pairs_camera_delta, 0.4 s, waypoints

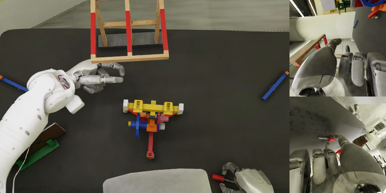R 258 270 957, -49 16 86, -26 91 -32, 27, tips -49 -73 197, -46 -106 197, -28 -73 100, -8 -77 94, 10 -85 84. L -72 -58 881, 97 23 6, 7 -51 86, 25, tips -48 76 193, -47 108 191, -28 77 99, -7 79 94, 11 85 83. Camera 1015, 0 -32 -95

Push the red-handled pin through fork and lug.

R: position x=-2 y=+0 z=+5 rotation rx=+0.2 ry=-0.3 rz=+0.2 grip=+3 index index_x=+0 index_y=+0 index_z=+0 middle middle_x=+0 middle_y=+0 middle_z=+0 | L: position x=+0 y=+0 z=+0 rotation rx=-0.1 ry=+0.0 rz=+0.1 grip=+2 thumb thumb_x=+0 thumb_y=+1 thumb_z=+0 index index_x=+0 index_y=-1 index_z=+0 middle middle_x=+0 middle_y=+0 middle_z=+0 ring ring_x=+0 ring_y=+0 ring_z=+0
